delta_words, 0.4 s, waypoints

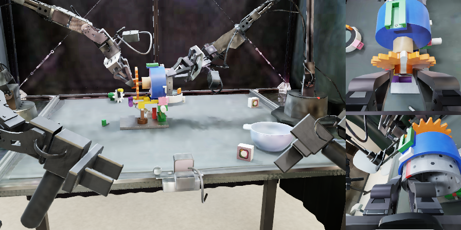R -6 198 1068, -77 32 -56, -18 72 67, 3. L -136 224 1077, 58 79 21, 14 16 -98, 30. Camera 369, 0 30 95, 100 0 0

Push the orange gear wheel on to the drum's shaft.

R right 0 tipaway 0 close 3 L right 9 away 2 tipaway 0 close 30
